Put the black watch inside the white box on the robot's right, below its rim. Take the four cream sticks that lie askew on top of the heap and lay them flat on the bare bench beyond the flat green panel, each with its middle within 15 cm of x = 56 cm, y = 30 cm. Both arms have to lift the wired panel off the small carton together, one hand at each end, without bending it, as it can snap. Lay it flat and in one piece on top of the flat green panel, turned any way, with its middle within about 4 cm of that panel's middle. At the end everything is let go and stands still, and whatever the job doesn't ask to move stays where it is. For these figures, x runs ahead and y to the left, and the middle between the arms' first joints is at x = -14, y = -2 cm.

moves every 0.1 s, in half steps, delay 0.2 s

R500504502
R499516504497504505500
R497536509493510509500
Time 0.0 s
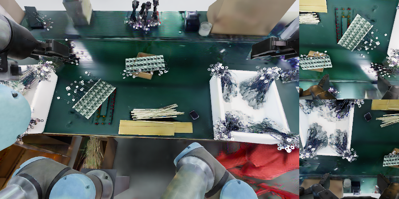C563 R577584329502588548400501503087 L422588334501589546400500501087

R496556513490516514500
R493574517488518514500
R487588520485522517500
R481602519483526517500
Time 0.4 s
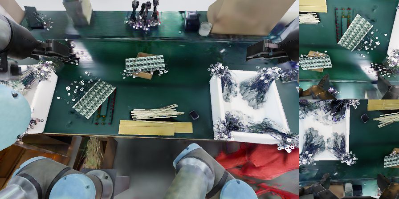C563 R576591331500590544401496509087 L422588334501589546400500501087

R474612517479530518500
R468620514479532518500
R461626509476534516500
R456630501476534512500
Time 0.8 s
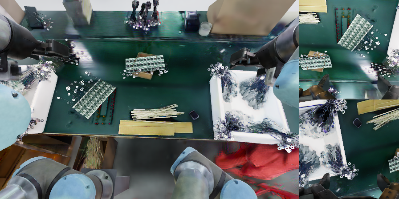C563 R573610334497594534404487527087 L422588334501589546400500501087

R452630494475534508500
R449628486475534506500
R450622478476534504500
R449614472478532502500
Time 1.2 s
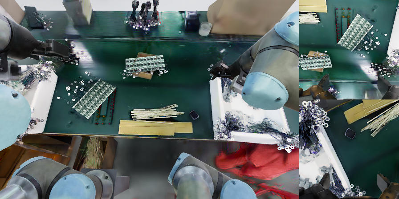C563 R565633334495598520414486549087 L422588334501589546400500501087

R454604469482530499500
R458592469483526497500
R464576468485522496500
R471562470487518496500
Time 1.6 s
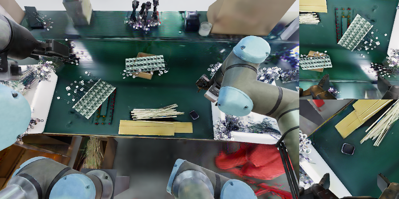C563 R555656329498600506427494568087 L422588334501589546400500501087

R478546477491514497500
R487528486495508497500
R495512493
hold
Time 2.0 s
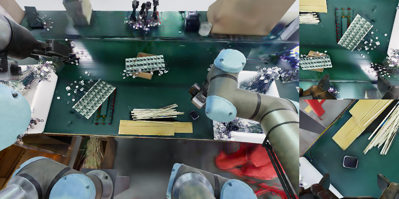C563 R551664325500600501433499574087 L422588334501589546400500501087

hold
hold
hold
R500506500500502500474
R500512500500502500474
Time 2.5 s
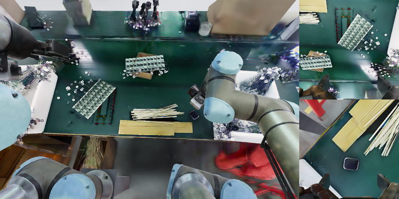C563 R550665324500600500434500575087 L422588334501589546400500501087

R500522500500502500475
R500526500500500500490
R500530500
R500530498500502500500
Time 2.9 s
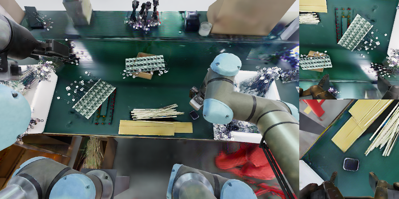C563 R550668324500600500434500575061 L422588334501589546400500501087

R500532498
R500532498
R500532500
R500532500500502500500
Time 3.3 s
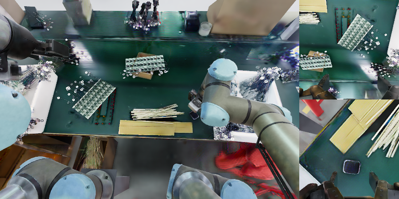C563 R550673324500600500435500576062 L422588334501589546400500501087

R500532500
R500532498
R500530498498502500500
R500530498
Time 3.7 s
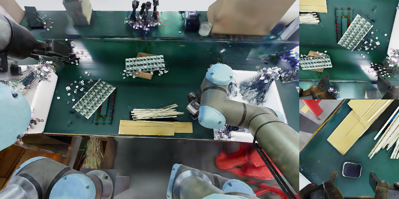C563 R550680324500600500436500576062 L422588334501589546400500501087

R500530500
R500532500
R500526500
R500522500
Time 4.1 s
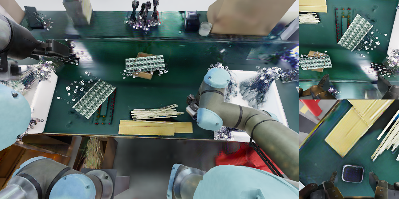C563 R550685324500600500436500577062 L422588334501589546400500501087

R500514500
R500514500
R500506500500502500460
R500502500500502500460
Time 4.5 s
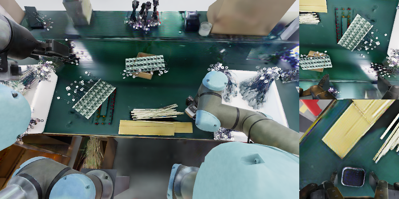C563 R550688324500600500436501577062 L422588334501589546400500501087

R500496500500502500460
R500496500500500500460
R500496500502500500460
R500496500502500500460
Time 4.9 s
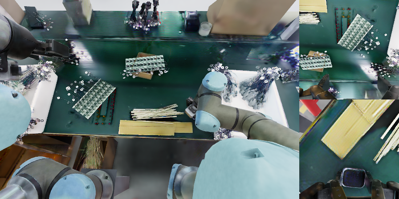C563 R550689323500600499437501578045 L422588334501589546400500501087

R500490500
R500486502
R500478502
R500472502
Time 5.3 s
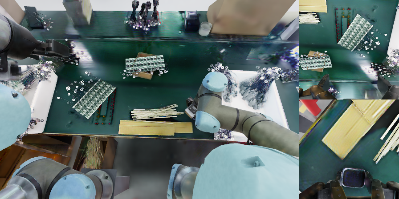C563 R550687323500600500437500578045 L422588334501589546400500501087

R500468500
R500468502
R500468502
R500468502
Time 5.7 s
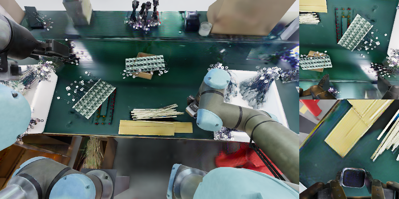C563 R550683323500600500437500578045 L422588334501589546400500501087

R500468500
R500468500
R500468502
R500468502
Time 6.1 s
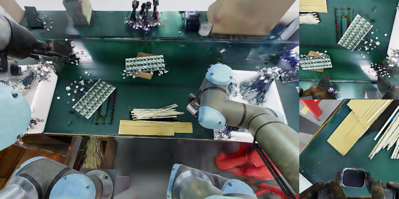C563 R550678323500600500437500578045 L422588334501589546400500501087

R500468502
R500466502
R500466502
R500468500
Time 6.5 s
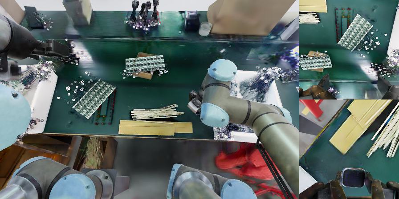C563 R550672323500600500437500578045 L422588334501589546400500501087

R500468500
R500468500
R500468502
R500468502
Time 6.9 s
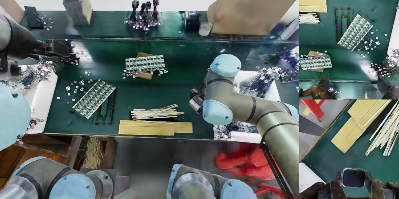C563 R550667323500600500437500578045 L422588334501589546400500501087

R500468502
R500468500
R500468500
R500468500
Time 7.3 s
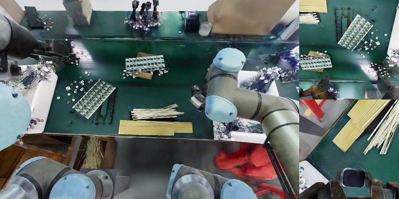C563 R550661323500600500437500578045 L422588334501589546400500501087

R500472502
R500478500
R500488500
R500494500
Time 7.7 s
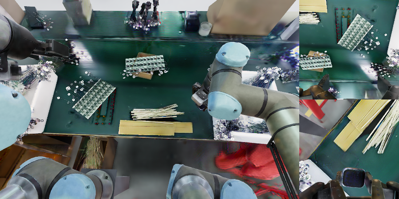C563 R550656323500600500437500578045 L422588334501589546400500501087

hold
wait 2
R514500508
R553500525500504500490
R607500545500510500490
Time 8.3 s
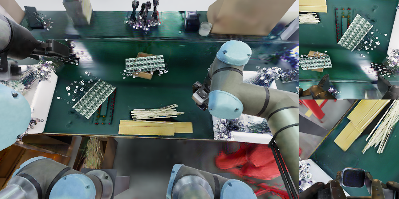C563 R550655324500600500437500578045 L422588334501589546400500501087

R661500554500516500490
R697504548500520500490
R714508533500520500490
R707510512500518500490
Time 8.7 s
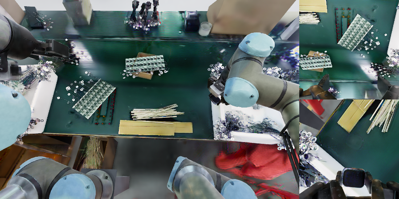C563 R571655331500600500442500582045 L422588334501589546400500501087

R676510497500514500490
R616508490500510500490
R554506495
R512502498
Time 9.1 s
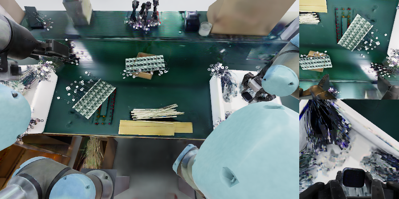C563 R608657333500600500452500588045 L422588334501589546400500501087

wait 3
R500506500
R500510500
R500520500
R500528500
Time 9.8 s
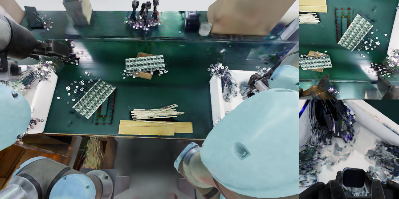C563 R610657333500600500453500588045 L422588334501589546400500501087

R500532500
R500532500
R500532500
R500532500
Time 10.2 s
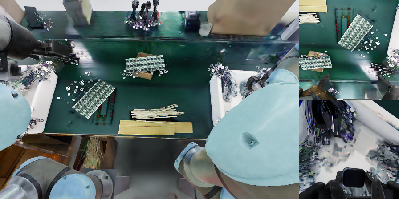C563 R610663333500600500453500588045 L422588334501589546400500501087

R500532500
R500532500
R500532500
R498532500
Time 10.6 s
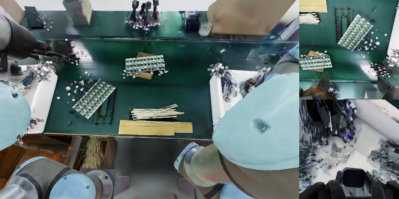C563 R610667333500600500453500588045 L422588334501589546400500501087

R498532498
R500532498
R500532500
R500532500
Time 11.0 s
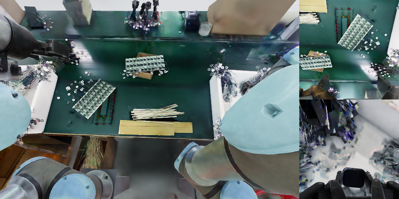C563 R610673333500600500453500588045 L422588334501589546400500501087

R500532500
R500532500
R500530500
R498528500
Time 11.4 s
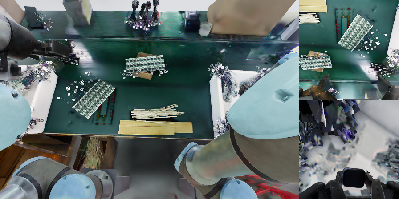C563 R610679333500600500453500588045 L422588334501589546400500501087

R498522498
R500518500
R500510500
R500504500
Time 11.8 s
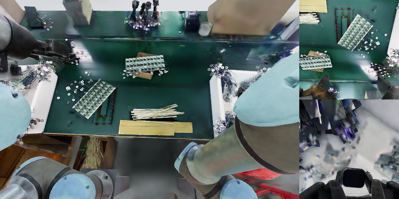C563 R610683333500600500453500588045 L422588334501589546400500501087

R500500500500500500519
R500498498500500500519
R500498500500500500519
R500498500500500500515
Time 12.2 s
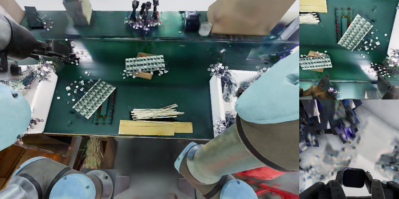C563 R610684333500600500453500588049 L422588334501589546400500501087

R500496500
R500490500
R500480500
R500472500
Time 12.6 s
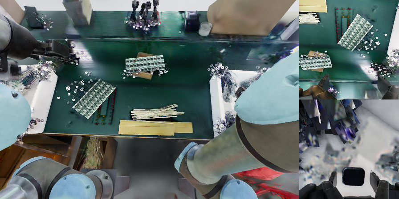C563 R610683333500600500453500588064 L422588334501589546400500501087

R500468500
R500468500
R500470500
R500470502
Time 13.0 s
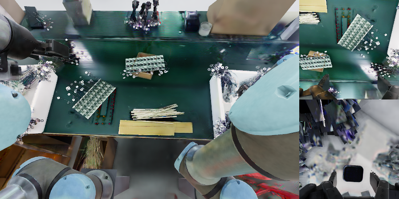C563 R610679332500600500453500588064 L422588334501589546400500501087

R500468502
R500468502
R500468500
R500470500
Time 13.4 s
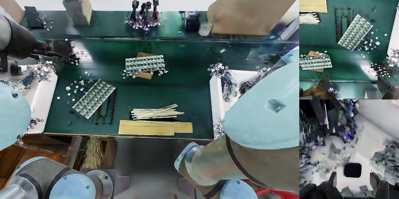C563 R610673333500600500453500588064 L422588334501589546400500501087

R500474500
R500480500
R500490500
R500496502
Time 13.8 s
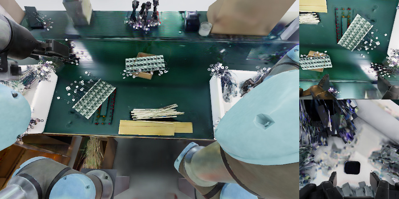C563 R610668332500600500453500588064 L422588334501589546400500501087

hold
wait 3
R487484506
R451448523
R403400537
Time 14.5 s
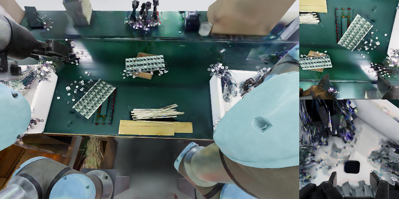C563 R610667333500600500453500588064 L422588334501589546400500501087

R363364540
R344352524
R355366506
R398408495
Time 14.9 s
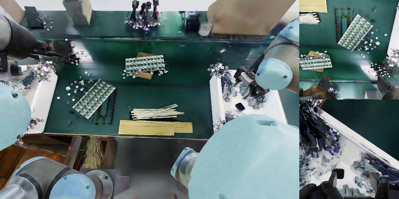C563 R592649338500600500453500588064 L422588334501589546400500501087

R454456494
R489490498
hold
hold
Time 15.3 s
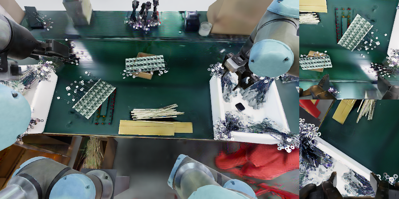C563 R575634338500600500453500588064 L422588334501589546400500501087

hold
L518516513496508503500
L572558541489530508500
L648622570478560516500
L717684573469586521500
L657636542478562516500
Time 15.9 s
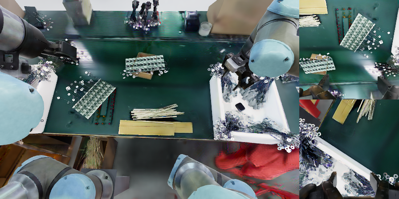C563 R575634338500600500453500588064 L433597341504591540402496518087

L675660515476570516500
L698694483473584521500
L675676480475574518500
L650666450477570518500
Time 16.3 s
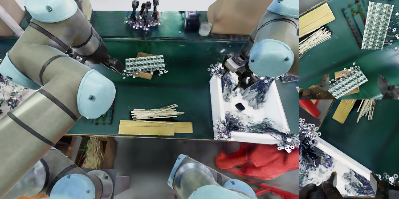C563 R575634338500600500453500588064 L462623346508597525418492556087

L634666429476568516500
L650698404473582519500
L585626427484552511500
L534556464493524505500
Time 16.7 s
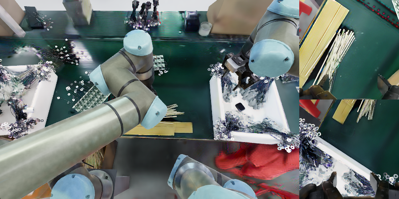C563 R575634338500600500453500588064 L496661334502600503461498592087

L507514491498506502500
hold
hold
hold
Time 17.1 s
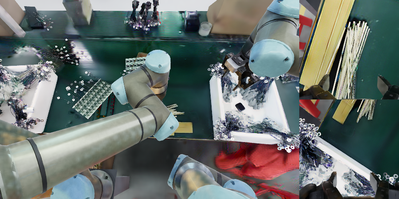C563 R575634338500600500453500588064 L500668329500600500471500596087

L500506502
L502512502
L502522502500500500489
L502528500500500500489
L502532500500500500481
L502532502500500500492
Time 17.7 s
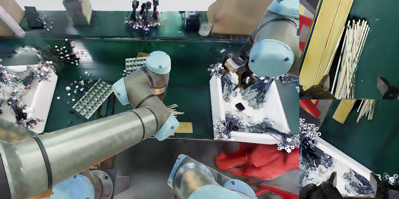C563 R575634338500600500453500588064 L501671330500600500471500596082

L502534502500500500485
L502534502500500500493
L502534500500500500485
L502532500500500500492
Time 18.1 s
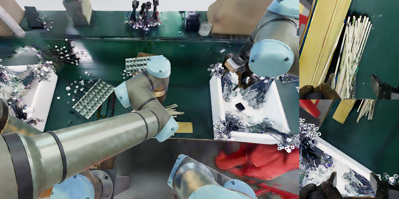C563 R575634338500600500453500588064 L501676330500600500471500596064

L502532500500500500487
L502532500500500500495
L500526500498500500495
L500520500
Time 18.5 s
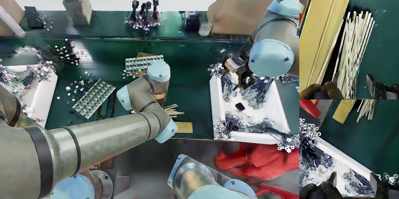C563 R575634338500600500453500588064 L502683330500600500471500596047

L500514500
L502512500
L500508498500500500493
L497504496500500500493
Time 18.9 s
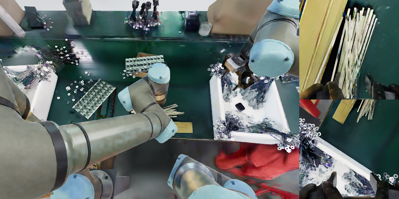C563 R575634338500600500453500588064 L502686331500600500471500596048

L495502497500500500486
L496500499500500500493
L498500498500500500486
L498498498500500500493
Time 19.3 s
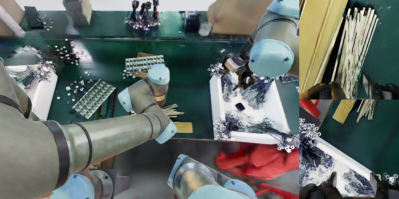C563 R575634338500600500453500588064 L501686330500600500471500596037

L496498499500500500486
L496498499500500500493
L496500499500500500486
L496500499500500500493
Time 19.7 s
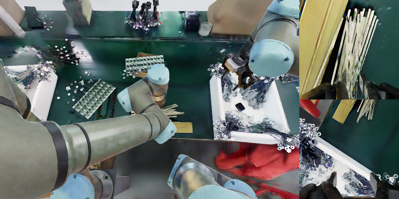C563 R575634339500600500453500588064 L501686330500600500471500596023

L496500499500500500481
L496500499500500500487
L498500498500500500488
L498500498500500500495
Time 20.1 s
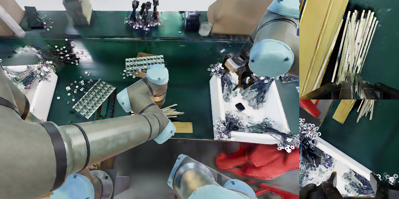C563 R575634339500600500453500588064 L500686330500600500471500596008

L498496500500500500495
L500490500500500500495
L500480500
L502472502
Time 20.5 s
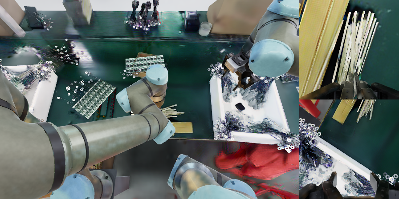C563 R575634339500600500453500588064 L500686330500600500471500596005

L502468502
L502468502
L500468502
L498468502
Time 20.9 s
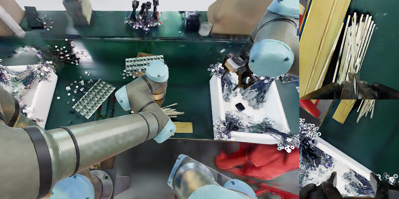C563 R575634339500600500453500588064 L500681330500600500471500596005

L497470505
L495470505
L495470505
L492470503
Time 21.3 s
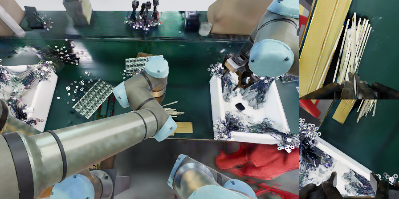C563 R575634339500600500453500588064 L499676330500600500471500596005

L493470505
L491470506
L491470506
L489470506
